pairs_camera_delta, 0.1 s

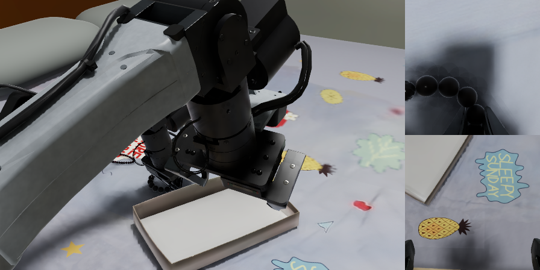R 45 64 503, 19 58 79, 89 24 -39, 97. L -64 116 975, 22 71 67, 73 34 -60, 15. Camera 852, 0 -87 -49

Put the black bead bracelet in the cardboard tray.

R: position x=+0 y=+0 z=+0 grip=+1 | L: position x=-10 y=-36 z=-33 rotation rx=+1.3 ry=+0.6 rz=-1.8 grip=-15
